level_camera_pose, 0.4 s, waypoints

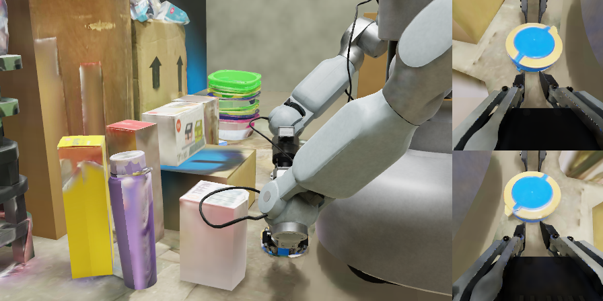R 145 508 1036, -7 75 -66, -99 0 11, 26. L 128 509 907, 7 71 70, 99 1 -10, 26. Camera 529, 0 29 96, 100 0 0
R536627509493575434401500511026 L532627477507571570599501490026

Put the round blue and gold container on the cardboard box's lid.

R536621506493573432401500510026 L533621480507570571599501490026
